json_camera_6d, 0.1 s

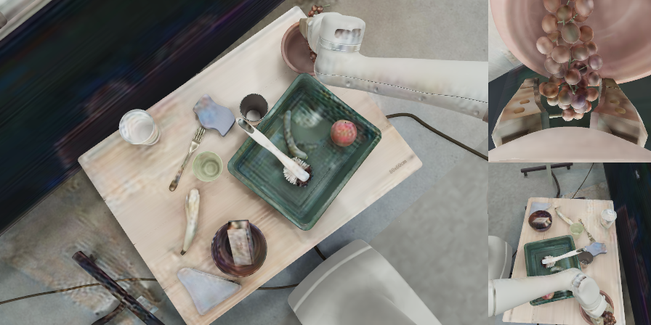R 199 -374 836, 3 -56 83, -100 5 7, 69. Camera 888, -1 -9 -100
{"arm": {"position": [0.199, -0.374, 0.836], "rotation": [0.077, 0.827, 0.556, -0.997, 0.048, 0.067], "gripper": 0.069}}

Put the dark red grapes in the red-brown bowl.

{"arm": {"position": [0.199, -0.375, 0.837], "rotation": [0.072, 0.828, 0.557, -0.997, 0.041, 0.068], "gripper": 0.089}}
